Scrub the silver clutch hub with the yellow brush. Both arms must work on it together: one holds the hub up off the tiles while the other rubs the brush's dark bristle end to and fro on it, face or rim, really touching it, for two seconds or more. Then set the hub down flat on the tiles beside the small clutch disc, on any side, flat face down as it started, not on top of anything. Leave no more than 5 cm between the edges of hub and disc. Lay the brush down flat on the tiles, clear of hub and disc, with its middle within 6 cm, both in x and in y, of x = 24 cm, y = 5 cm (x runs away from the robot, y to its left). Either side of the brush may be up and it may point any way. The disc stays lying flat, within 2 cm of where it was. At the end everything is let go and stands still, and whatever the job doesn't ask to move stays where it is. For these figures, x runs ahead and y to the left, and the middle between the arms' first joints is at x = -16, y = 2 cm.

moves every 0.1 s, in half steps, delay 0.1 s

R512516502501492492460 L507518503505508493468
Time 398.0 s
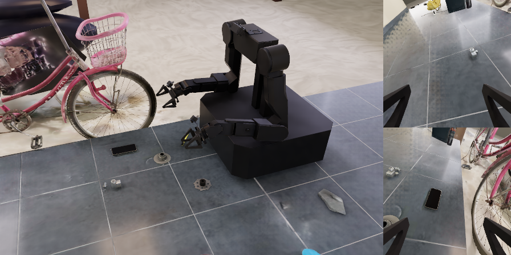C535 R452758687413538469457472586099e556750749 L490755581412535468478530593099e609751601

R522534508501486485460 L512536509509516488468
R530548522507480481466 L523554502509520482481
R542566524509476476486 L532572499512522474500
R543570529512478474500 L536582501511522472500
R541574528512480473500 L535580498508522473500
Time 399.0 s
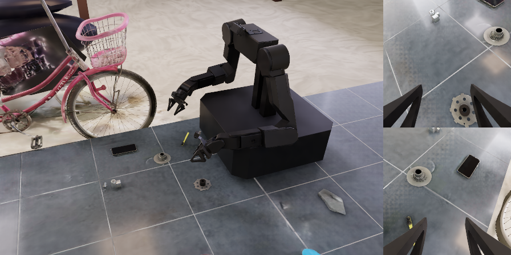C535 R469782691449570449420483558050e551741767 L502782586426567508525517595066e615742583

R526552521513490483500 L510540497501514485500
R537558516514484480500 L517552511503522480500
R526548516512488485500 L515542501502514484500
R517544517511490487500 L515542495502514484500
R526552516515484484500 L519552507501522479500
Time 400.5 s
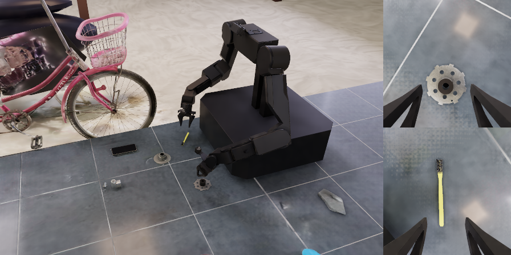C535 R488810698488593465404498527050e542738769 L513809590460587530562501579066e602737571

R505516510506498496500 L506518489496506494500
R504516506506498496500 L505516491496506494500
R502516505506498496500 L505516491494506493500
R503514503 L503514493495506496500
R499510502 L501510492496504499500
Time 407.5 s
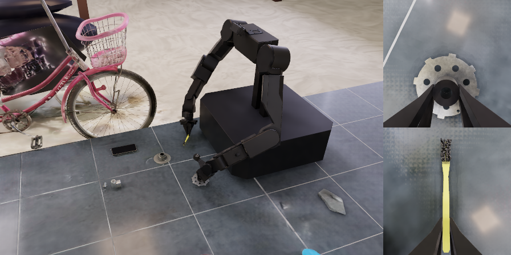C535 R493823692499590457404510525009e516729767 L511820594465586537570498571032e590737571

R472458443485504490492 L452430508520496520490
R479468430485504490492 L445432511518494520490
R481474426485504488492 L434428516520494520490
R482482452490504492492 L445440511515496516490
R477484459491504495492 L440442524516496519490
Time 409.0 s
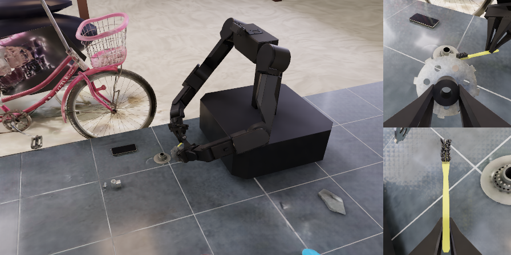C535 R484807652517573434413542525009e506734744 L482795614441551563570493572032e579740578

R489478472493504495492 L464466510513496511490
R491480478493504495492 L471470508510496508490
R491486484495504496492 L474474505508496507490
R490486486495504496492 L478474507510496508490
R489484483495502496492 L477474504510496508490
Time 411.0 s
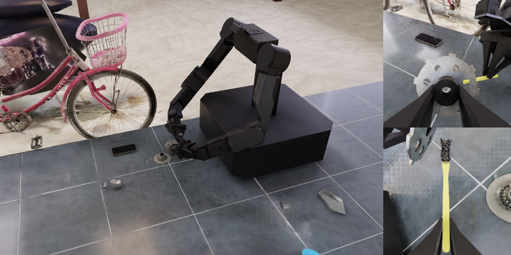C535 R483802645519568430416548524009e505735740 L475790618435539565568492573032e575741580

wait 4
R502494490498502499492
R503488480
R514482480
R523480479
R538478495
R550484515
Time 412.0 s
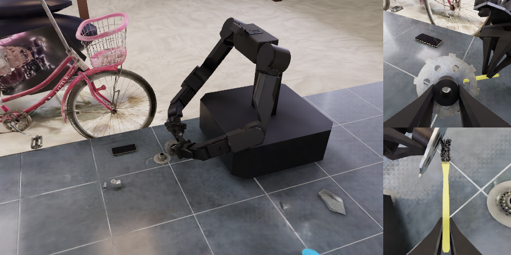C535 R482798642516569430416547527009e506735740 L475789618435539565568492573032e575741580

R543492510495496496492
R522494491494496498492 L504504501
R489498466 L504504501
R472500449 L504504501
R474496450 L504504501
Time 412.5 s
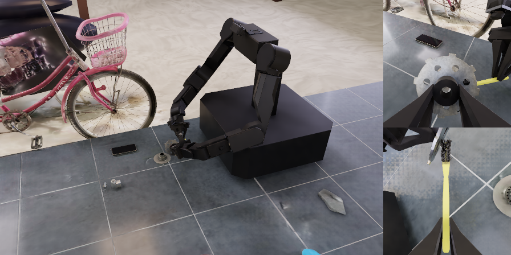C535 R484798642517568429416548526009e507736742 L474789618434539565568493573032e575741580

R487498465 L504504501
R517498494 L505504504
R536496512 L505504504
R547492524 L503502503
R557494530496494499492 L504506500
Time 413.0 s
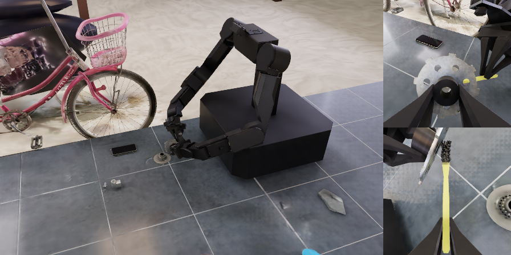C535 R482797641516569429416547527009e505735739 L474788618435538565568493573032e575741580

R537496510 L504506500
R514496490 L503506499
R493498467 L503504499
R476500450 L503504499
R476498450 L502504501
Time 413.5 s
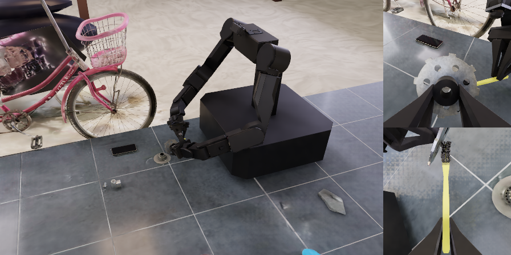C535 R485798643518568429416548526009e507736743 L474788618435539565568493573032e575741580

R487498465
R517498494
R536496512
R548494525
R558492528
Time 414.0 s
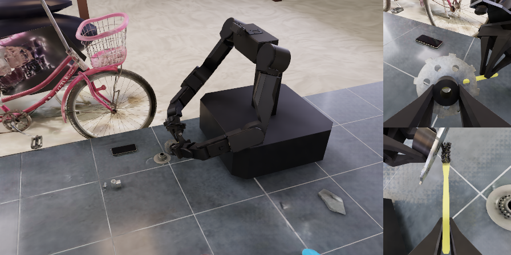C535 R482797641516569429416547527009e505735739 L475789618435538565568493573032e575741580

R535494509
R514494490
R491498467
R476500450
R477498448
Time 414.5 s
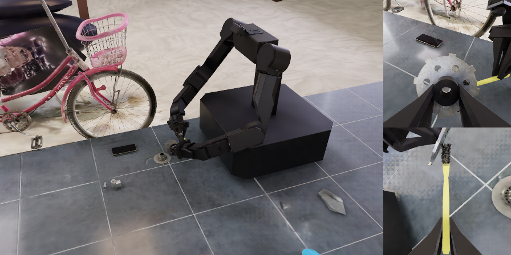C535 R483797642517569429416548526009e507736742 L474789618434539565568493573032e575741580

R487498465
R518498492
R536496512
R548492525
R556492527
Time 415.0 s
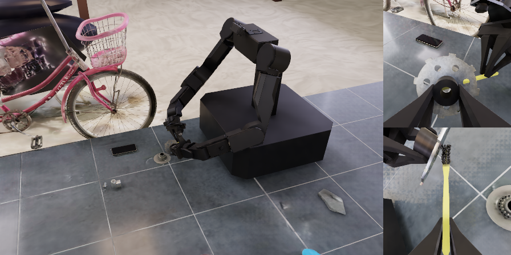C535 R482797641516569429416547527009e505735739 L475789618435539565568492573032e575741580

R542494514
R518502504
R504510501
R499516504
R497518503
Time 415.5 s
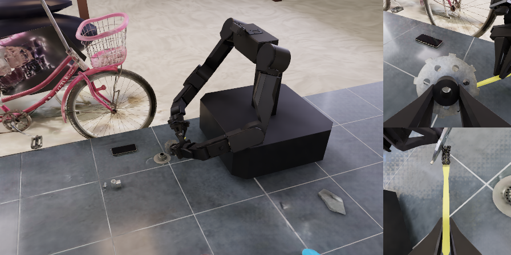C535 R486797645518567428416548524009e508735744 L475789618435539565568492573032e575741580

R493518502
R492520504
R494522504
R495524507
R500520504
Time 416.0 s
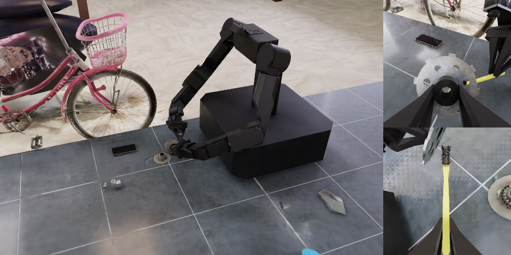C535 R484799646518566427416549524009e507735743 L474789618435539565568492573032e574741580

R504516501
R506512500
R507510498
R507510498
R504508500
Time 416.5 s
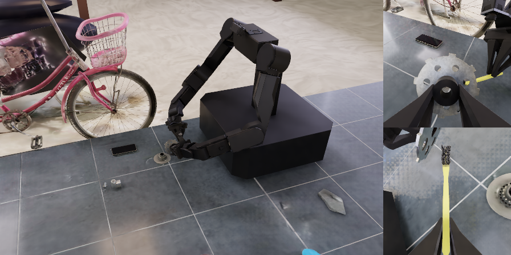C535 R483800646518567428416549524009e507735743 L474789618435539565568492573032e574741580

R502504501
hold
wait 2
R495514509506492507492 L505504493492496493490
R489528517510484512492 L507508488484494485490
R487534517513478518492 L502508490483490483490
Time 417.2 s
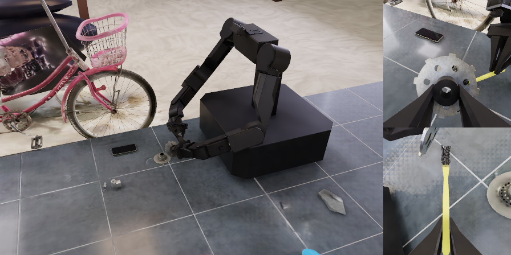C535 R483804648520570432412544520009e505734741 L476792618437548561567493574032e575741581

R492536514515474523492 L493516485478486479490
R509530504513474522492 L483526494480486480490
R521526495511472521492 L479534505482486480490
R531522486511472521492 L477552504479486475490
R532518478509472522492 L477568498476488472490
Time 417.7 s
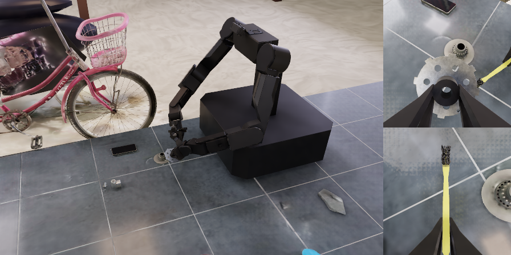C535 R484812651518582445403524503009e501732737 L474800615443570543556495582032e573743585

R533518474506472524492 L472570489475488471490
R531516473505476521492 L473560492478490474490
R525508479501484513492 L479538499485494484490
R516510485498490510492 L486536497488498487490
R508516490499492508492 L489536489487498489490
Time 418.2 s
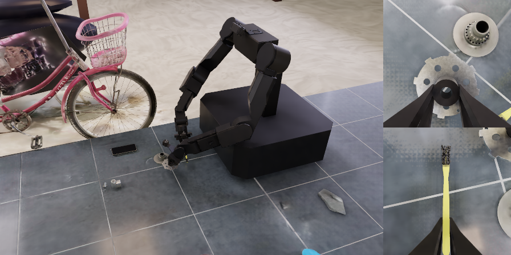C535 R490818647512588454401505484009e500733731 L471816616457586526547497588032e561743593

R512520492502492507492 L488532487489496489490
R509520493502494505492 L490524492490498492490
R506514496500496504492 L489518494492500493490
R500514500502496505492 L489512496493500495490
R500510500 L488508491493502497490
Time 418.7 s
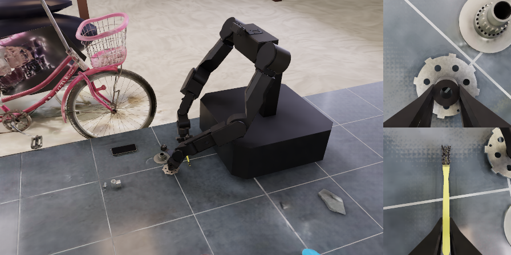C535 R492822646510589455402501479009e501734728 L471823615462590521543497590032e556741596

R499510497 L490506492494502498490
R499510497 L490508492494502498490
R497514501 L489510494494502500490
R500512500 L489506494494504500490
R500506500 L492502493494504500490
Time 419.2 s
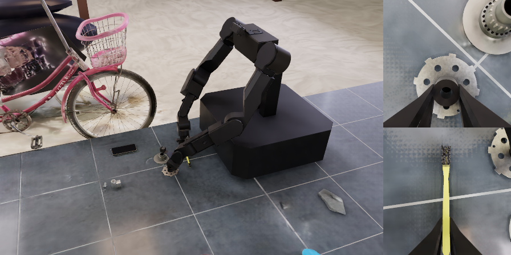C535 R492825646510589456402500478009e501734726 L470826615462591520543498590032e552740597

L497500490494502498490
L498500493
L496500492
L496500492
L498500493
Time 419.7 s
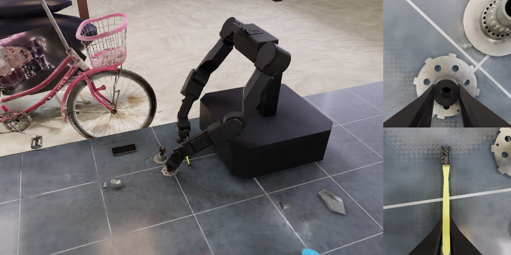C535 R492825646510589456402500478009e501734725 L469826615463591519544499590032e551739597

L498498495
L497498497
hold
hold
hold
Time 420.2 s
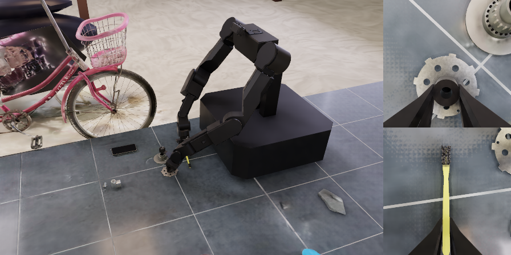C535 R492825646510589456402500478009e501734725 L469826614463591518544500590032e550739597

R500500500500500500532 L498498499499500502530
R500500500500500500532 L498498499499500502530
R500500500500500500524 L502500501500500500526
R500500500500500500506 L502500501500500500507
hold
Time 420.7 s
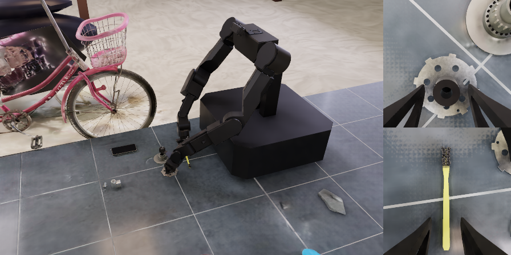C535 R492825646510589456402500478038e501734725 L469826614463591518544500590059e550739597

hold
L503504499
R499474504 L506478496
R500448506 L509452493
R495422524 L510426480506498507500
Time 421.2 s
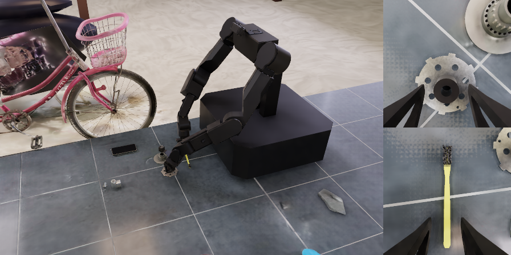C535 R492823646510590457403500478039e500733727 L468822615465592517546501589060e552739596

R489418551 L532430448507494505500
R487422568 L543434424503494503500
R494424566 L541430432503494503500
R506454536 L524456460505496504500
R512484513 L512484485505496504500
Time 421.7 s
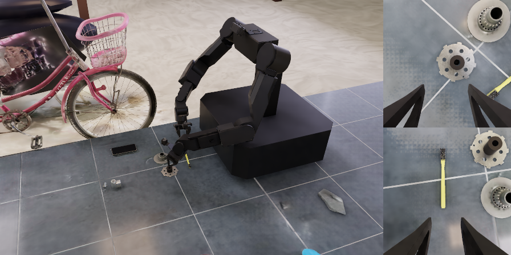C535 R488805657508590456402498479039e498727744 L473805605463592516546502589060e566743590

R516502502 L514506497505496498500
R516504502 L515510499507496498500
R516504502 L515510499507498498500
R513502500 L516510497505498498500
R504498500 L514510492
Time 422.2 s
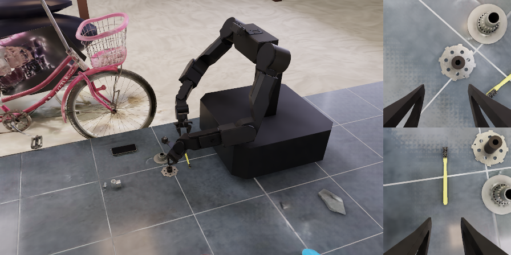C535 R489804658509589456402499478039e499727747 L474803605462591518546502589060e567743589

L510506491
L505502493
hold
hold
hold
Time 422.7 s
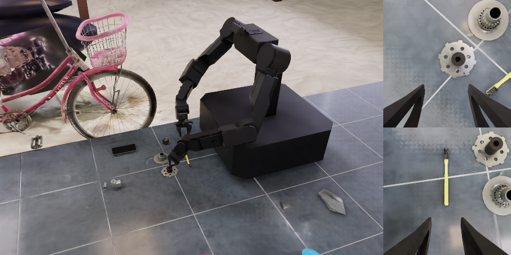C535 R489804658509589456402499478039e499727747 L475804604463591518545501589060e568743588

hold
hold
hold
hold
hold
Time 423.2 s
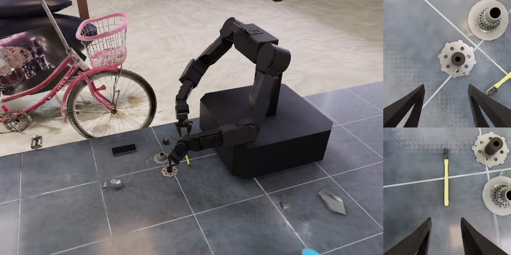C535 R489804658509589456402499478039e499727747 L475804604463591518545501589060e568743588

hold
hold
hold
hold
hold
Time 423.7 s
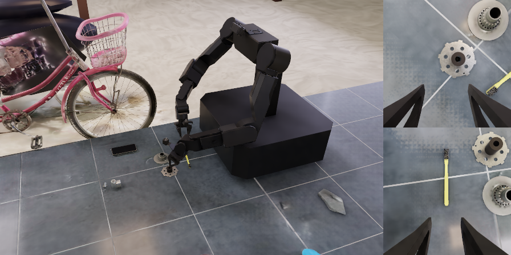C535 R489804658509589456402499478039e499727747 L475804604463591518545501589060e568743588

done
